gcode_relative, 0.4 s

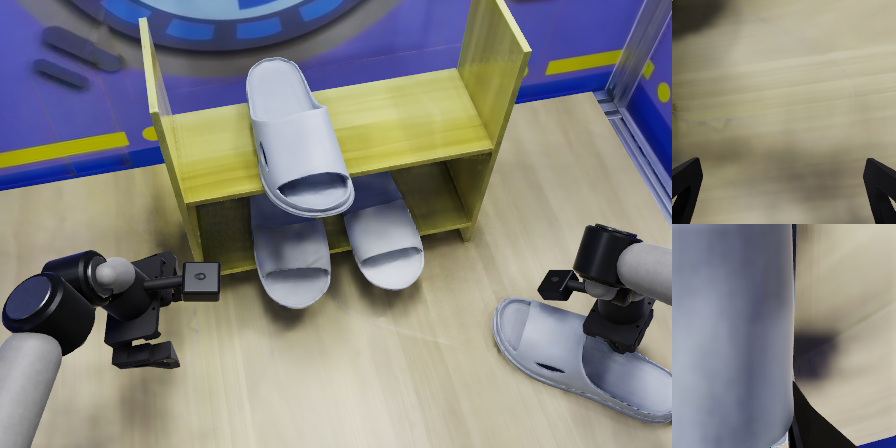R 326 -372 32, -23 -22 -95, 67 -74 1, 8. L 433 223 141, -6 -31 -95, -99 14 2, 89. Camera 28 104 941, 54 -12 -84, -22 -98 0

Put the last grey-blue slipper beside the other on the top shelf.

T1 G91 G1 X0.5 Y0.5 Z6.5 A0.2 B-0.4 C0.3 S0.0
T2 G91 G1 X0.0 Y0.0 Z0.0 A0.0 B0.0 C0.0 S90.0
